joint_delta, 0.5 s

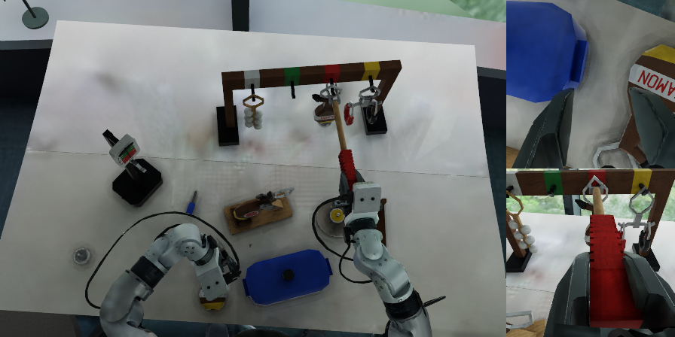R joints -46 -51 5 -17 76 46 -34, 418 -158 248, 97 16 -19, 16 -99 -2, 22. L joints -59 57 -52 7 -12 -35 -85, 222 83 69, -31 -46 -83, -45 84 -29, 42. Camera 73 27 1132, 37 1 -93, 6 -100 1

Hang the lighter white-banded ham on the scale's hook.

R500505516510462479513478 L372473388540585409462499
